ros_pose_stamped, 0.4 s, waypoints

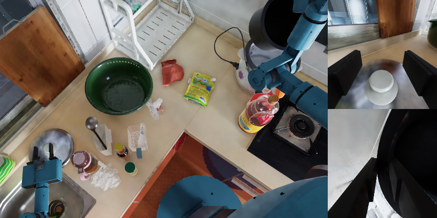R 538 -645 456, 58 -38 -72, -61 39 -69, 16. L 685 437 85, 92 -36 -14, -36 -93 0, 56. Camera 207 139 1074, 32 -22 -92, -56 -83 0
right_pose: {position: {x: 0.5383, y: -0.6449, z: 0.4561}, orientation: {x: -0.444, y: 0.815, z: -0.328, w: 0.178}}
right_gripper: {position: 0.0162}
left_pose: {position: {x: 0.6848, y: 0.4372, z: 0.0848}, orientation: {x: 0.742, y: -0.138, z: 0.645, w: 0.123}}
left_gripper: {position: 0.0557}

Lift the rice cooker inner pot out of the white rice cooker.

right_pose: {position: {x: 0.5958, y: -0.5087, z: 0.4915}, orientation: {x: -0.455, y: 0.799, z: -0.326, w: 0.221}}
right_gripper: {position: 0.0000}
left_gripper: {position: 0.0563}
